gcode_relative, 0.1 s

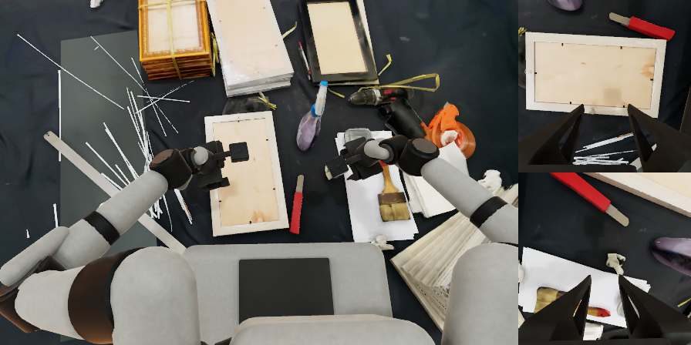R 397 -190 96, -5 23 -97, 92 39 5, 42. L 389 145 115, 8 -39 -92, -99 -17 -1, 69. Camera 91 78 942, 34 -3 -94, -2 -100 3

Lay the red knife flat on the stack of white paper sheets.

T1 G91 G1 X-4.2 Y15.2 Z-1.6 A-1.5 B-0.7 C6.7 S41.5
T2 G91 G1 X-0.6 Y0.0 Z-0.5 A-0.3 B0.0 C-0.1 S68.8
